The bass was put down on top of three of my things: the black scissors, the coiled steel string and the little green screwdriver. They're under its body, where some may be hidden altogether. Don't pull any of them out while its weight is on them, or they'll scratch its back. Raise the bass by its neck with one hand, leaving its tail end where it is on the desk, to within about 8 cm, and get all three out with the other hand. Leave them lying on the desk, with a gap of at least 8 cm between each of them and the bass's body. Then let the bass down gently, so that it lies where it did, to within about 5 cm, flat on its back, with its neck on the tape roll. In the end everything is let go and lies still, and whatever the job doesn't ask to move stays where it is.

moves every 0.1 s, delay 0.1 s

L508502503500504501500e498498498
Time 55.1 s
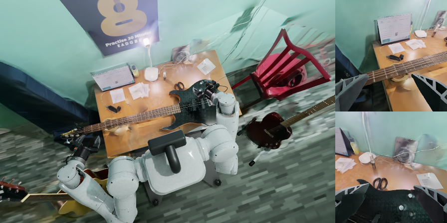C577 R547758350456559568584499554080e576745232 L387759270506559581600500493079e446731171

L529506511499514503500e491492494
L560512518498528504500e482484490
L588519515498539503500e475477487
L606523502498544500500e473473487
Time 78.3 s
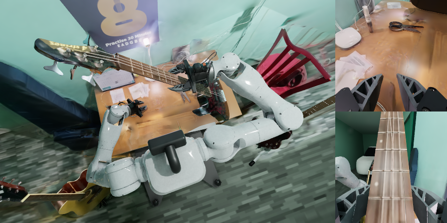C577 R497674317403505475475501597053e618680280 L461791330555569546564500423024e412740222

R501496502 L536500526505495491500e512509516
R501496502 L540500530505494490500e514509519
R501496502 L545499532505493489500e517509522
R501496502 L546500533504492489500e518509525
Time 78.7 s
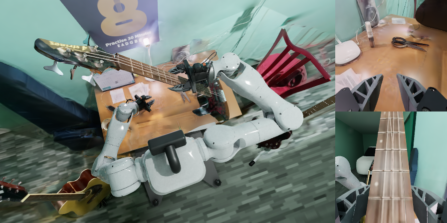C577 R497674317403505475475501597053e618680280 L477791342560557557571496430024e418743229

R501496502 L548501532503491489500e520507527
R501496502 L549502532502490490500e522506529
R501496502 L548503531500489491500e523504530
R501496502 L546505528499488492500e524502531
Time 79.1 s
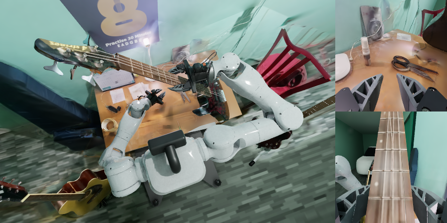C577 R497674317403505475475501597053e618680280 L495791356558546567580486441024e426746240

R501496502 L543508525498487494500e525500531
R501496502 L540512521496487497500e526498531
R501496502 L535513517495487499500e526496531
R501496502 L529515514495487501500e525493529
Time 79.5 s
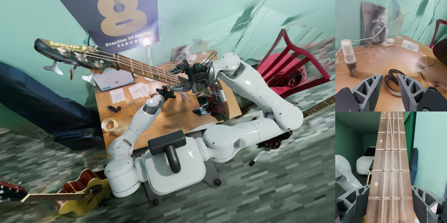C577 R497674317403505475475501597053e618680280 L510795365546547576589479460024e436745252

R501496502 L523517510495487504500e525492528
R501496502 L516517508495487506500e525490526
R501496502 L510515505496487507500e523489524
R501496502 L503513503496487508500e522489522
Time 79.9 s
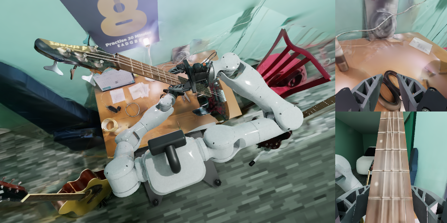C577 R497674317403505475475501597053e618680280 L516802369526555579596483480024e446742262

R501496502 L499511501496488508500e521489519
R501496502 L495508501497489508500e519489516
R501496502 L493506500498490509500e517489514
R501496502 L492503500499491508500e515490512
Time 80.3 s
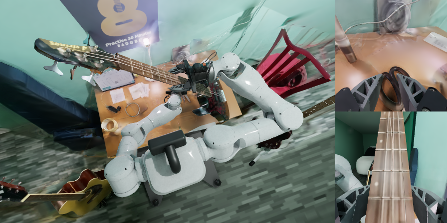C577 R497674317403505475475501597053e618680280 L514806368506561579600493497024e453738269

R501496502 L493501500500493506500e512492509
R501496502 L493501500500495505500e508494506
R501496502 L496500500500497503500e505497504
R501496502 Le503499501
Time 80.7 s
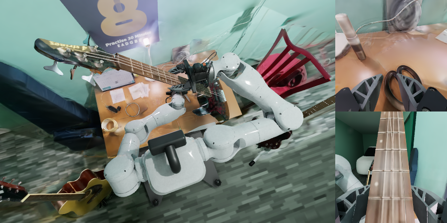C577 R497674317403505475475501597053e618680280 L512806368496561579600501505024e457735272

R501496502
R501496502
R501496502
R501496502
R501496502
R501496502
R501496502
R501496502
R501496502 L497504497500495500500
R501496502 L495507493500491500500
R501496502 L498511495499493500500
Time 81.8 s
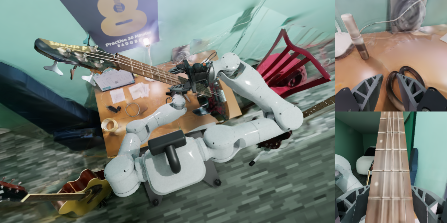C577 R497674317403505475475501597053e618680280 L511807367490561579599501512024e459735272

R501496502 L499513500499497500500
R501496502 L499514502
R501496502 L498515501
R501496502 L499509500500500500476
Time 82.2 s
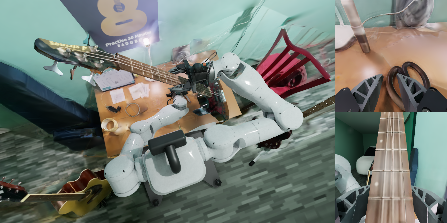C577 R497674317403505475475501597053e618680280 L511812368488562578599500515024e464736271

R501496502 L499503499500500500476
R501496502 L501500500500501500487
R501496502 L500500500500501500487
R501496502 L500501500500500500487
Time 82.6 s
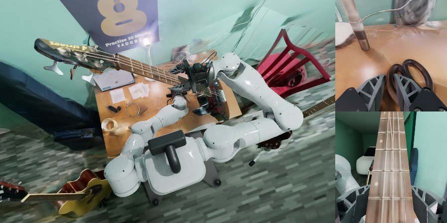C577 R497674317403505475475501597053e618680280 L510813367489562578599500515014e464736270

R501496502 L500496500
R501496502 L500491500
R501496502 L497481499
R501496502 L494474498
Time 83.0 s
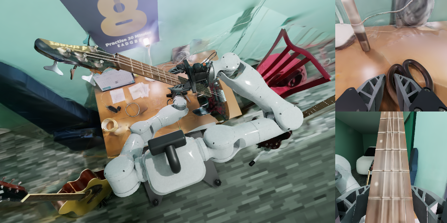C577 R497674317403505475475501597053e618680280 L510810367488562578599501515014e460736270

R501496502 L484466491
R501496502 L475462485
R501496502 L467462481
R501496502 L467463479
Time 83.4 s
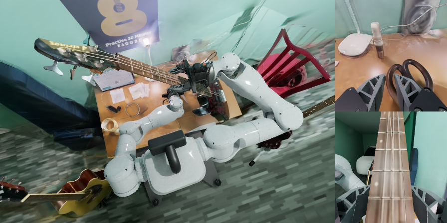C577 R497674317403505475475501597053e618680280 L500797361487562577599501515014e445736270

R501496502 L481477488
R501496502 L496490497
R501496502 L502497500
R501496502
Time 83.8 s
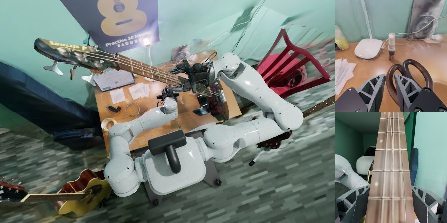C577 R497674317403505475475501597053e618680280 L495791358488562578599500515014e436736267

R501496502
R501496502
R501496502
R501496502
R501496502
R501496502 L500500501501501500490e499499500
R501496502 L499500504502502500490e496498500
R501496502 L498499507504504500490e493497500
R501496502 L496499510506507500490e489495500
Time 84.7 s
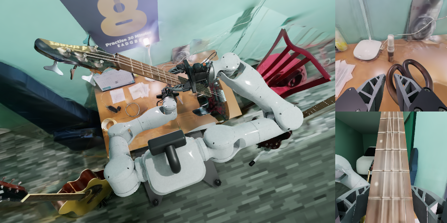C577 R498674317403505475475501597053e618680280 L495790359491560580599499512014e434735267

R501496502 L495499512508509501490e484493500
R501496502 L494498513509511501490e482492500
R501496502 L494497512509513501490e479490499
R501496502 L492497510510515502490e476488498
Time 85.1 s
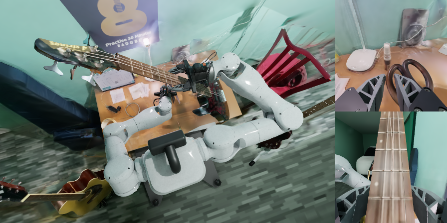C577 R498674317403505475475501597053e618680280 L493789364504550587600499496014e427732267

R501496502 L493497506510518502490e474486497
R501496502 L492500500509521503490e472485495
R501496502 L490501494508522504490e472483494
R501496502 L490503486507523505490e472482493
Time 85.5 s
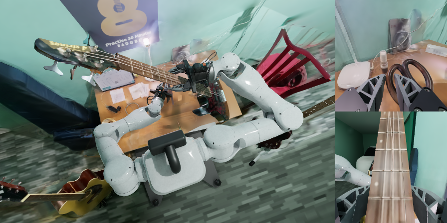C577 R498674317403505475475501597053e618680280 L491788365529538588594505467014e416726265

R501496502 L490506477506525505490e472481491
R501496502 L487510469504526506490e473480489
R501496502 L483514461502527507490e474479488
R501496502 L479517453500527508490e475479486
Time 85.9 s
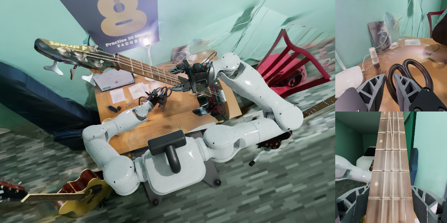C577 R498674317403505475475501597053e618680280 L488791352557536574575514435014e406718261

R501496502 L474519446498526508490e476479485
R501496502 L470520440496525508490e478479484
R501496502 L468520436495525508490e480480483
R501496502 L466518433494524507490e482482482
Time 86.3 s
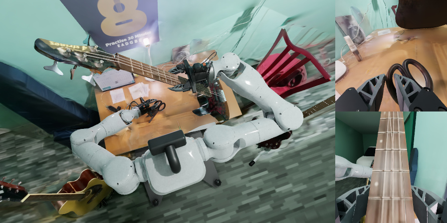C577 R498674317403505475475501597053e618680280 L477799328576546546543517411014e397710254

R501496502 L463517434493522507490e484483482
R501496502 L462515436492519507490e486484483
R501496502 L464512439492517506490e489486484
R501496502 L467509443492516505490e491488485
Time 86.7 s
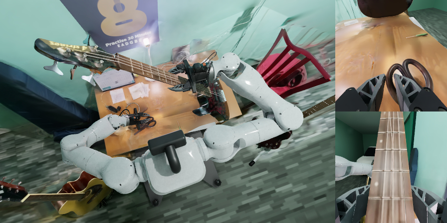C577 R498674317403505475475501597053e618680280 L463805301580557517514509401014e391704248

R501496502 L471506451493513504490e493490487
R501496502 L476504461495510503490e494492490
R501496502 L482503471496507502490e496494492
R501496502 L489502482497505501490e498497496
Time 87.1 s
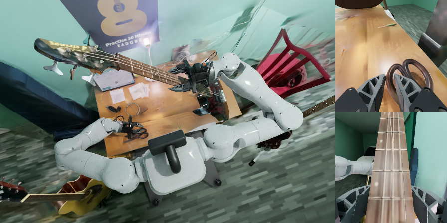C577 R498674317403505475475501597053e618680280 L454807285579561500499501400014e389701244

R501496502 L495501492e499498498
R501496502 L498500498
R501496502
R501496502
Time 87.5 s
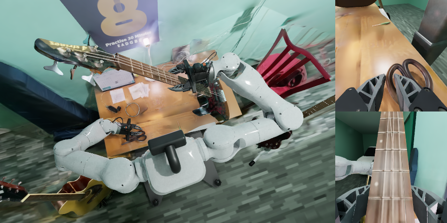C577 R498674317403505475475501597053e618680280 L453807283579561498497500400014e389701243

R501496502 L500500498
R501496502 L500500498
R501496502
R501496502
R501496502
R501496502 L500506500
R501496502 L500511500
R501496502 L500513499
R501496502 L500512499
R501496502 L500509500
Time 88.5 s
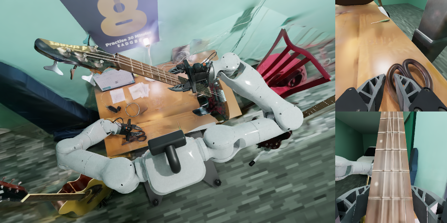C577 R498674317403505475475501597053e618680280 L453811283579561497497500400014e390702244

R501496502 L501505500
R501496502 L501503500500499500514
R501496502 L501503500500499500512
R501496502 L501498500500500500510
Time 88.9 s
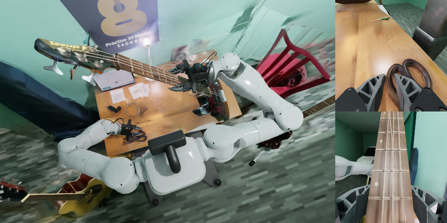C577 R498674317403505475475501597053e618680280 L453812283579561498497500400024e390703245

R501496502 L501492501
R501496502 L503482501
R501496502 L506475502
R501496502 L521468503501500500512
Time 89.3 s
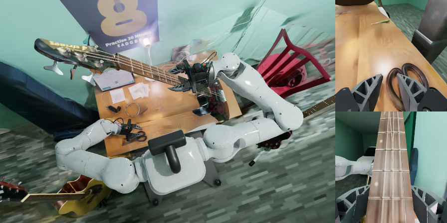C577 R498674317403505475475501597053e618680280 L454806283579561497497500400025e388700243

R501496502 L533464504501500500512
R501496502 L542462504501500499507
R501496502 L545464506
R501496502 L529478504
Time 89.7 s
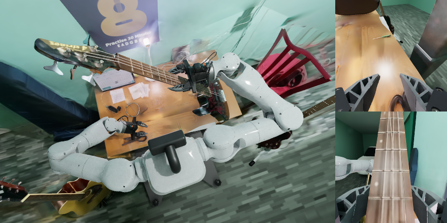C577 R498674317403505475475501597053e618680280 L468793284579562498498500400036e387695240

R501496502 L511491502
R501496502
R501496502
R501496502
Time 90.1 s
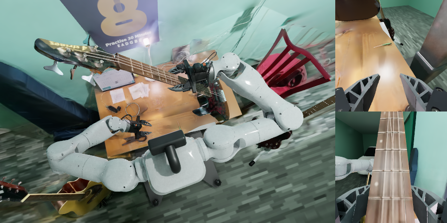C577 R498674317403505475475501597053e618680280 L471791285579561498497501400036e387694242

R501496502
R501496502
R501496502
R501496502 L501501500500502501500e501501504
R501496502 L503507500500506502500e504504513
R501496502 L508514501500513504500e510509526
R501496502 L514520502500518505500e517515536
R501496502 L521523505500521505500e524520543
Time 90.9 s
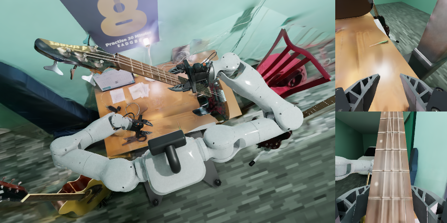C577 R498674317403505475475501597053e618680280 L474795285575565486481500402036e391698250

R501496502 L528524507501524505500e532524547
R501496502 L536523509502525505500e541527548
R501496502 L545520510502525504500e548529545
R501496502 L552516509502523503500e554529540
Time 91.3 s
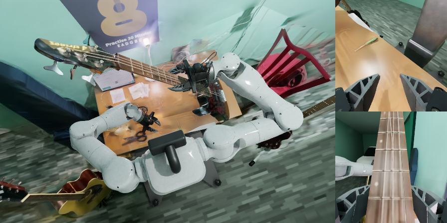C577 R498674317403505475475501597053e618680280 L487804288560571463448499414036e406707268

R501496502 L557511507502521502500e557527533
R501496502 L557506504501519501500e557524526
R501496502 L555502501501516500500e554521519
R501496502 L548499499501512500500e546516512
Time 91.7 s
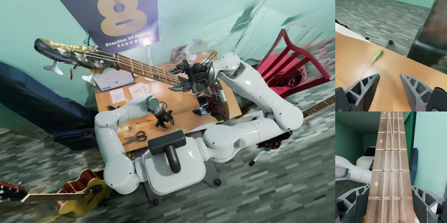C577 R498674317403505475475501597053e618680280 L509807290547573450427500432036e426716279

R501496502 L537498497501509500500e535511507
R501496502 L523498498500505500500e521506503
R501496502 L508500499e508503501
R501496502
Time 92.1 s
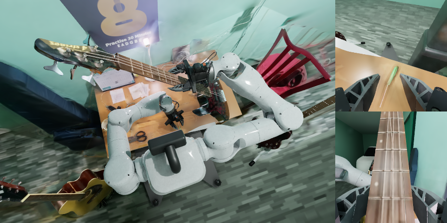C577 R498674317403505475475501597053e618680280 L520806290543573447422500438036e437719282

R501496502
R501496502 L500501498
R501496502 L500501498
R501496502
R501496502
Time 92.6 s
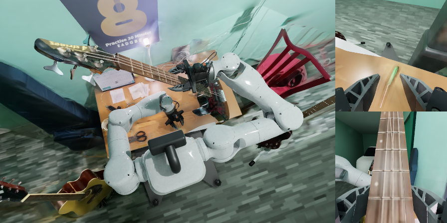C577 R498674317403505475475501597053e618680280 L520806290542573446422500438036e438720282

R501496502
R501496502
R501496502 L500504496500501500500
R501496502 L501508493500503500500
R501496502 L501511492500503500500
R501496502 L501511493500503500500
R501496502 L500513495
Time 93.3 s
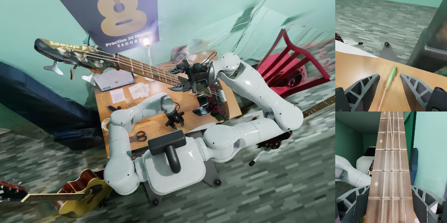C577 R498674317403505475475501597053e618680280 L520810287540573445419500441036e439721282

R501496502 L501513497
R501496502 L500509499500500500464
R501496502 L500503500500500500464
R501496502 L500500501500500500478
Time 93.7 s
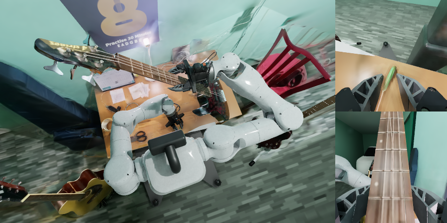C577 R498674317403505475475501597053e618680280 L520813286540573444419500442008e441723281

R501496502 L500500500500500500494
R501496502 L500500500500499500494
R501496502 L500500500500499500494
R501496502 L499496500
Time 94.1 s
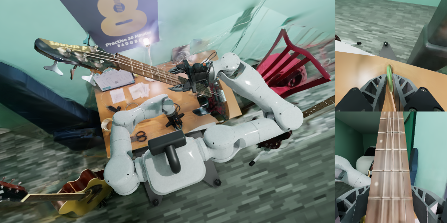C577 R498674317403505475475501597053e618680280 L520813286540573445419500442008e441722281

R501496502 L499491500
R501496502 L496481501
R501496502 L494473501
R501496502 L481466498
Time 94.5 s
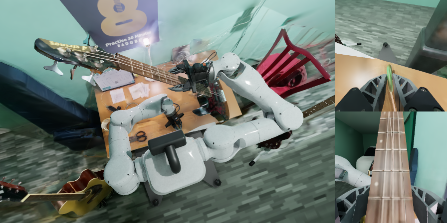C577 R498674317403505475475501597053e618680280 L518807286540573445419499441008e435719281

R501496502 L470462495
R501496502 L460463495
R501496502 L459464494
R501496502 L475479497
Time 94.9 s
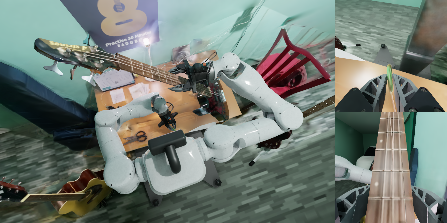C577 R498674317403505475475501597053e618680280 L504793283540573444419499441008e422712279

R501496502 L493492500
R501496502 L501498499
R501496502 L501498500
R501496502
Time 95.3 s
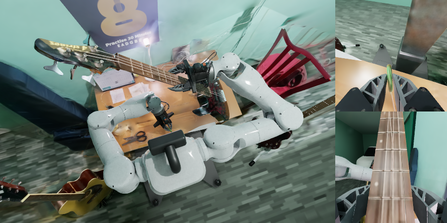C577 R498674317403505475475501597053e618680280 L502791283540573445419500442008e417710277

R501496502
R501496502
R501496502
R501496502 L496502501500498500494e496499497
R501496502 L486507505499492499494e486498491
R501496502 L471514509498483499494e473496481
R501496502 L455520512497475500494e463494470
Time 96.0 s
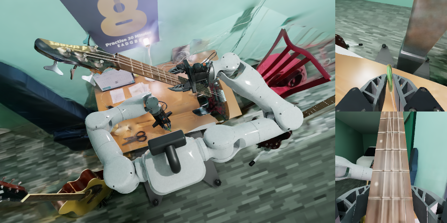C577 R498674317403505475475501597053e618680280 L497793285548572449427501432008e411708273

R501496502 L443522512497470500494e458492460
R501496502 L434523511498466500494e457489453
R501496502 L427522508499463501494e460486447
R501496502 L424520504500464502494e465485445
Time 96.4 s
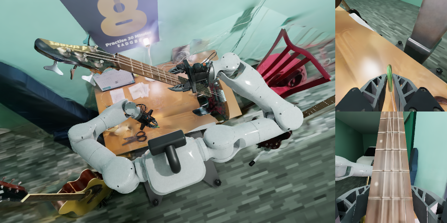C577 R498674317403505475475501597053e618680280 L472802291567571476467499405008e396704256

R501496502 L426516500500466502494e473485447
R501496502 L434512496500470502494e481486452
R501496502 L447509493501477502494e487488462
R501496502 L469505494501486501494e493493477
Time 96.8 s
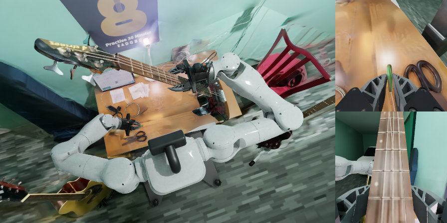C577 R498674317403505475475501597053e618680280 L445807291568573507510500401008e387699239

R501496502 L488502496500495500494e498497491
R501496502 L499499499
R501496502
R501496502
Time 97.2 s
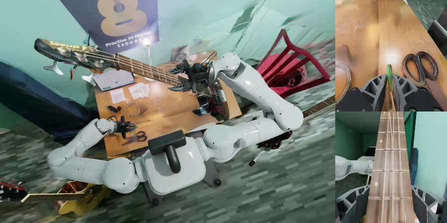C577 R498674317403505475475501597053e618680280 L442807290568573510514500401008e386699235

R501496502
R501496502
R501496502
R501496502
R501496502
R501496502 L500506499
R501496502 L500511499
R501496502 L500514498
R501496502 L500513498
R501496502 L499509499
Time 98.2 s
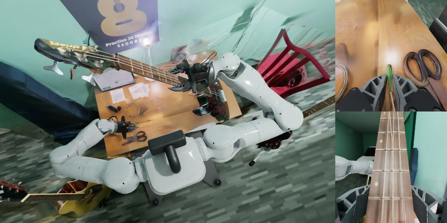C577 R498674317403505475475501597053e618680280 L442811291568573510514501401008e387700236

R501496502 L499506499
R501496502 L499504499500500501517
R501496502 L500504499500500500517
R501496502 L500499499499500500513
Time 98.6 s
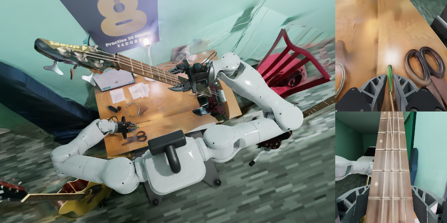C577 R498674317403505475475501597053e618680280 L442812291568573510514501401021e387700237

R501496502 L500493499
R501496502 L499480500
R501496502 L499471500
R501496502 L491469490501492500500
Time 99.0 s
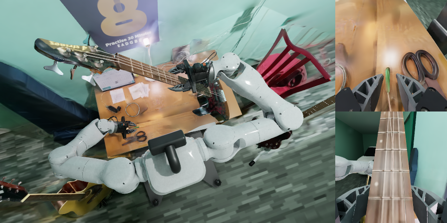C577 R498674317403505475475501597053e618680280 L442806290568573509514499401023e386697230

R501496502 L483471477502485499500
R501496502 L477473468501482499500
R501496502 L479473468500482499500
R501496502 L479473469500481499500
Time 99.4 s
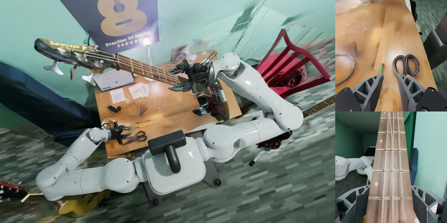C577 R498674317403505475475501597053e618680280 L434794279565572526536500407023e386689209

R501496502 L479473469500481499500
R501496502 L479473469501482499500
R501496502 L478473470501482499500
R501496502 L487484482500489500500
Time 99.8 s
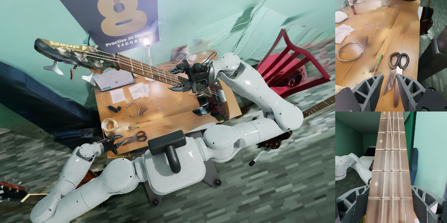C577 R498674317403505475475501597053e618680280 L425784266557571542560500420023e393682187

R501496502 L497495494500496500500
R501496502
R501496502
R501496502
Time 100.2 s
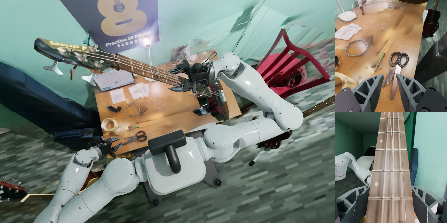C577 R498674317403505475475501597053e617680281 L425782265555571544562500422023e397679181

R501496502
R501496502
R501496502
R501496502
R495501500501500500490
R488506499501500499490
R480513495502500497490
R476516493502500495490
R474519492502499495490
